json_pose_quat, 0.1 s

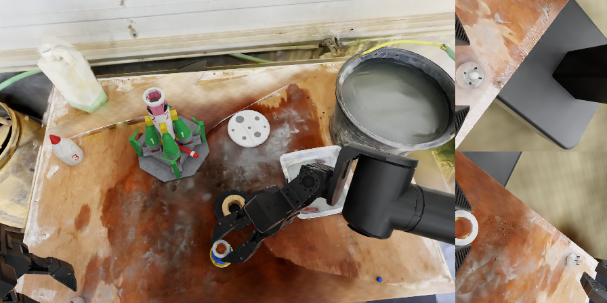R 247 -3 116, -32 63 -71, 88 48 3, 35. L 178 347 67, -38 -31 -87, -64 77 0, 62. Camera 155 -5 761, 44 -3 -90, -7 -100 0
{"right": {"position": [0.247, -0.003, 0.116], "rotation": [0.323, -0.466, -0.797, -0.207], "gripper": 0.035}, "left": {"position": [0.178, 0.347, 0.067], "rotation": [0.241, 0.326, -0.910, 0.087], "gripper": 0.062}}

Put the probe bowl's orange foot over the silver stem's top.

{"right": {"position": [0.247, -0.003, 0.108], "rotation": [0.323, -0.468, -0.796, -0.206], "gripper": 0.000}, "left": {"rotation": [0.240, 0.327, -0.910, 0.086]}}
